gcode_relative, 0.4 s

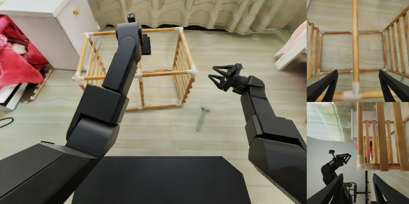R 640 -242 345, 50 87 1, 0 2 -100, 50. L 694 94 413, 54 -2 -84, 6 -100 6, 69. Base. Camera 219 26 807, 50 0 -86, 0 -100 0

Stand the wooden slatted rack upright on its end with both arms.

T1 G91 G1 X0.0 Y0.0 Z0.0 A0.0 B0.0 C0.0 S50.2
T2 G91 G1 X0.0 Y0.0 Z0.0 A0.0 B0.0 C0.0 S69.9
M100 (base) 19.1 -6.9 0.9
